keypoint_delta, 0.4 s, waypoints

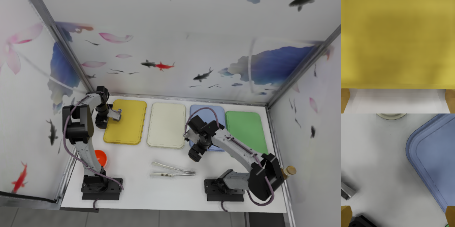R 161 875 302, -3 100 3, 61 -1 80, 93. L -387 967 524, -13 99 1, -8 0 -100, 93. Camera 979, 1 86 51, 100 -1 0

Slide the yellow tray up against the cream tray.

R627510513473499525539501463 L554490492506502499502498509
